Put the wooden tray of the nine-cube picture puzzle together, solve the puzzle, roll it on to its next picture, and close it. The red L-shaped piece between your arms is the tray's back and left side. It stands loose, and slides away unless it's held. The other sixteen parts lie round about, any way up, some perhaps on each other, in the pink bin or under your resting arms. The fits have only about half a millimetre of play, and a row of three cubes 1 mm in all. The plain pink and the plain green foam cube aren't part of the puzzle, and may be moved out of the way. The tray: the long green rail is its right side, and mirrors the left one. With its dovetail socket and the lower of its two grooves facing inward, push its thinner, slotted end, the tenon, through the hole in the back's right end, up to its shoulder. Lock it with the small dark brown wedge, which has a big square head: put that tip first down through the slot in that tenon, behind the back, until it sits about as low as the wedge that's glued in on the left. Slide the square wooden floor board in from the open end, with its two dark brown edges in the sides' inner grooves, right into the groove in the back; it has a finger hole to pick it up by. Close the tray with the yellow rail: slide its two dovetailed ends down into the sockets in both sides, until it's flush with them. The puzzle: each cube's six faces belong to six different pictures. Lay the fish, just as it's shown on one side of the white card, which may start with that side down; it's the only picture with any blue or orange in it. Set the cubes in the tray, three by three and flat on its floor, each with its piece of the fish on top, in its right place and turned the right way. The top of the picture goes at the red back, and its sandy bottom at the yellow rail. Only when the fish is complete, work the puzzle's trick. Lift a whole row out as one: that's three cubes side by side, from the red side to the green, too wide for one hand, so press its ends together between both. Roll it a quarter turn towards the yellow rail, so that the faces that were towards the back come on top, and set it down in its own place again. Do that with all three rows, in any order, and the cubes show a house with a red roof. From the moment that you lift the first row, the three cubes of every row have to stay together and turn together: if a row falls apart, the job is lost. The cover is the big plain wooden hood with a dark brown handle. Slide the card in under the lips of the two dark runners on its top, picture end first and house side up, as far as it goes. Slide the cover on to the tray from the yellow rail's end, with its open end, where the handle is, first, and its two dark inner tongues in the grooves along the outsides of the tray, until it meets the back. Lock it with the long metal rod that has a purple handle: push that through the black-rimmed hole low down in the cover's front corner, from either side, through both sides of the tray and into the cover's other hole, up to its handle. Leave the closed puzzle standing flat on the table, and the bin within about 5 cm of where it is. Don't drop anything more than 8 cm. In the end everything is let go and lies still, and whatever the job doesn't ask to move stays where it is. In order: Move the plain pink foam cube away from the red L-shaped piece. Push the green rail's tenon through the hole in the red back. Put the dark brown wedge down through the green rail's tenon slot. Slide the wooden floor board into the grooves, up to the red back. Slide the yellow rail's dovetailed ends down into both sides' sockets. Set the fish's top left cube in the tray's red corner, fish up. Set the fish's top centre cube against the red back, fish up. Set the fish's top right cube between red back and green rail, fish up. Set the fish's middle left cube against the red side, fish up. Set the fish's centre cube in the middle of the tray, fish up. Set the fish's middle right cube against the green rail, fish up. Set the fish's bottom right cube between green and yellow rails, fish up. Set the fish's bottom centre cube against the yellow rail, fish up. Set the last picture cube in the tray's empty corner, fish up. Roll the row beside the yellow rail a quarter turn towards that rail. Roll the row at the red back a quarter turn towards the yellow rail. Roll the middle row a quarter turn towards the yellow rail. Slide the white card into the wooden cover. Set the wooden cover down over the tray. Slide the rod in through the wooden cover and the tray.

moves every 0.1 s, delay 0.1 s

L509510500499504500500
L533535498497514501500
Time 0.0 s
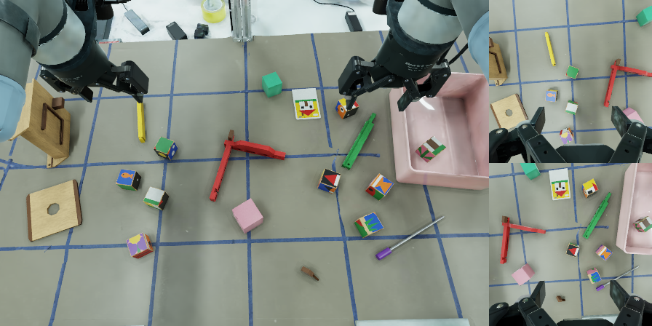C566 R552617325496600500600504494087 L437615333497598520600503497087

L568572490494529502500
L603611475491546504500
L591598475492540503500
L568574478494531503500
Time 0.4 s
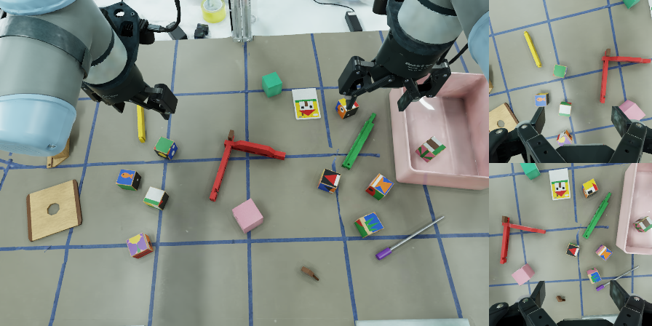C566 R552617325496600500600504494087 L454633330500599515596505471087

L580589460492537503500
L594610437491546504500
L581595443492540503500
L560572454494531502500
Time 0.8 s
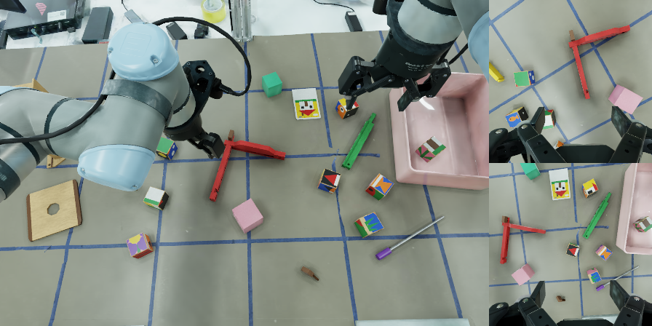C566 R552617325496600500600504494087 L474656320501600508581504442087

L560577441494534502500
L557579432493535502500
L552574433494533502500
L538556448495525502500
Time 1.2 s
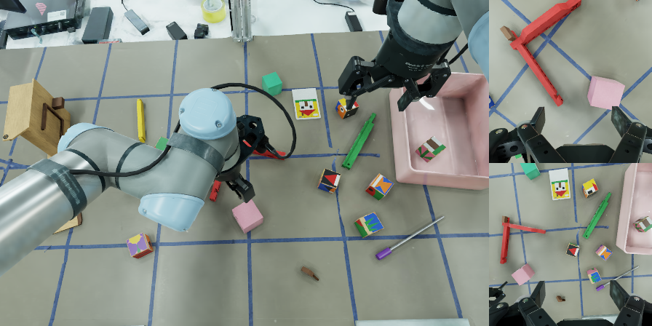C566 R552617325496600500600504494087 L488674306501600503562502422087

L523535466497516501500
L512519481498509501500
L506509491499504500500
L503504496
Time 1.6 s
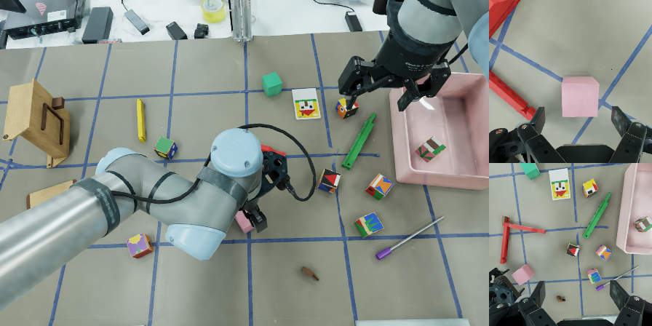C566 R552617325496600500600504494087 L493682298500600500551500414087

L501502498
hold
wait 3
L501512501
L502534501
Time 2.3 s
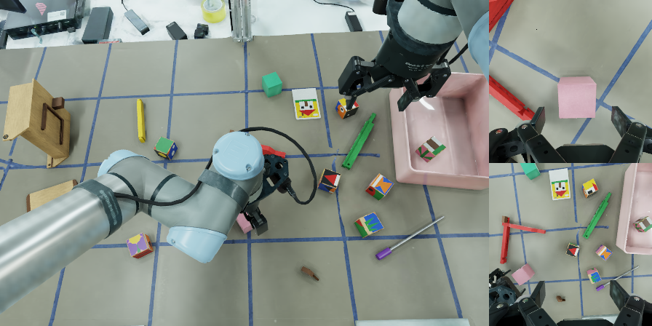C566 R552617325496600500600504494087 L493684297500600500551500414087

L502545500500499500500
L501540500
L501529499
L500517499
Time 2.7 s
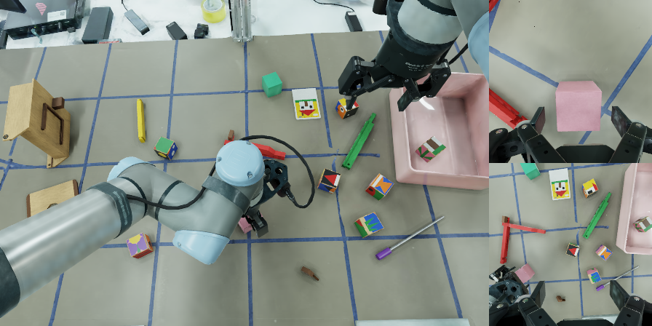C566 R552617325496600500600504494087 L494692298500600500551500414087

L500509499
L500504500
hold
hold
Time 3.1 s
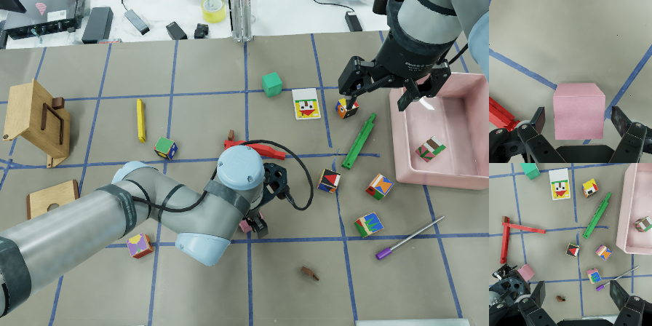C566 R552617325496600500600504494087 L494694297500600500552500414087

hold
hold
L500500500500500500460
L500500500500500500460
L500500500500500500460
